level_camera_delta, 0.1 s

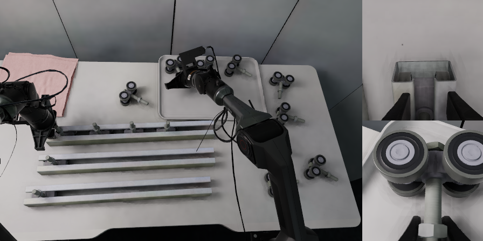R 69 826 558, -29 77 57, 90 1 44, 16. L -325 789 315, 0 100 1, -9 -1 100, 30. Camera 843, 8 90 42, 100 -9 0

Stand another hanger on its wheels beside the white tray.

R510433485489509496484 L500514494497501499501
